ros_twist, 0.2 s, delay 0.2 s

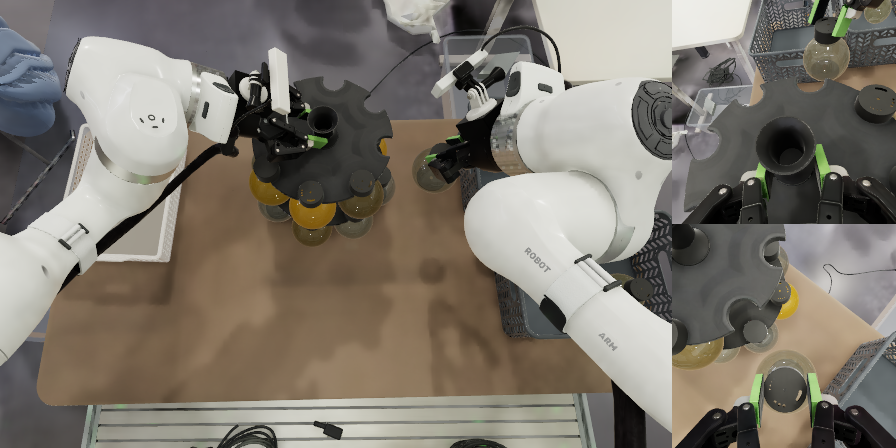R 618 -183 249, 38 30 -87, 65 -76 2, 41. L 665 21 248, 9 -81 -58, -100 -9 -4, 38. Camera 292 -5 862, 32 0 -95, -1 -100 0

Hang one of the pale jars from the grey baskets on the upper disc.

right_twist: {linear: {x: 0.012, y: 0.025, z: 0.003}, angular: {x: 0.00, y: -0.01, z: 0.07}}
right_gripper: {position: 0.032}
left_twist: {linear: {x: 0.000, y: 0.000, z: 0.000}, angular: {x: 0.00, y: 0.00, z: 0.00}}
left_gripper: {position: 0.022}
